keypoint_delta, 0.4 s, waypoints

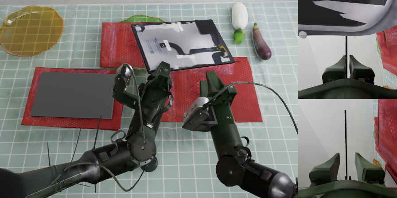R 130 560 328, -16 3 99, -26 96 -7, 32. L 24 533 348, 28 14 95, -25 97 -7, 5. Camera 813, -2 89 45, 100 2 0

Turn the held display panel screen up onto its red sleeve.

R501500500499504499502496500 L506502500504494499502505498
